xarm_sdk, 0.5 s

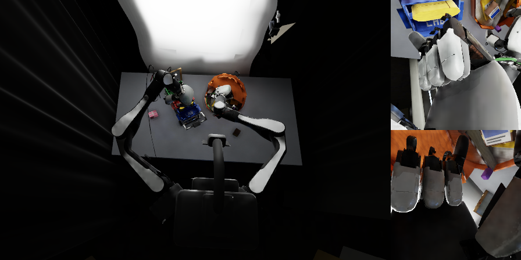R 512 -106 99, 0 1 -100, -99 15 0, 59, tips 29 118 76, 32 34 83, 25 75 10, 40 75 -2, 55 74 -17. L 436 186 211, -50 41 -76, 8 -86 -51, 48, tips 33 -111 72, 34 -38 74, 16 -73 11, 30 -72 -4, 44 -72 -18. Camera -34 59 1192, 31 0 -95, 5 -100 2
right.set_servo_cartesian([512.1, -106.1, 99.1, -180.0, 0.4, -98.6])
right.set_gripper_position(526)
right.move_thumb(28.6, 117.9, 76.3)
right.move_index(32.0, 34.0, 83.1)
right.move_middle(24.8, 74.9, 9.9)
right.move_ring(40.1, 74.7, -1.7)
right.move_little(55.0, 74.2, -17.5)
left.set_servo_cartesian([436.0, 185.7, 211.3, -146.2, 23.3, 20.1])
left.set_gripper_position(429)
left.move_thumb(33.0, -111.0, 71.5)
left.move_index(34.4, -37.6, 74.2)
left.move_middle(16.3, -72.8, 11.0)
left.move_ring(30.5, -72.4, -3.5)
left.move_little(44.0, -71.9, -17.7)

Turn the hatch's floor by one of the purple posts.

right.set_servo_cartesian([525.5, -95.6, 85.5, -179.7, 0.3, -98.7])
right.set_gripper_position(589)
right.move_thumb(28.7, 117.7, 76.3)
left.set_gripper_position(477)
left.move_thumb(33.2, -110.2, 71.4)
left.move_index(34.4, -38.0, 74.1)
